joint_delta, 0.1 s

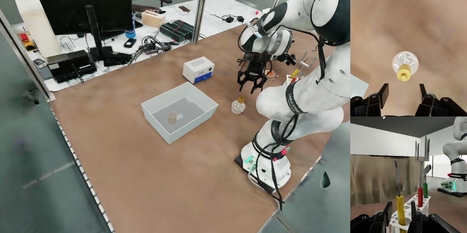R joints -13 53 41 -113 40 95 -143, 256 -124 160, -84 54 4, 54 84 1, 35. L joints -58 -20 20 -159 12 129 5, 260 341 157, -11 13 -98, -79 -61 0, 56. Camera -57 1133 788, 48 -45 -76, -62 -78 7

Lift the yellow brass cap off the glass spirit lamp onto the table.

R500500500500500500500501 L497563509491494571506499
